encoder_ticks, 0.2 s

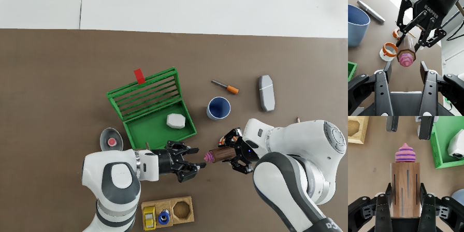R joints 18 -6 -4 -135 34 126 -110, 447 -184 122, -11 44 -89, 97 26 0, 45. L joints -17 8 -28 -128 -106 142 97, 430 -97 148, 9 -91 -41, -77 -32 55, 54. Camera 449 0 875, 16 -2 -99, 2 -100 2
2258,1983,2000,513,2431,3482,798,45,1856,2141,1724,594,845,3660,3154,54

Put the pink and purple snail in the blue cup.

2258,1983,2000,513,2431,3482,798,5,1845,2172,1721,620,839,3676,3161,54
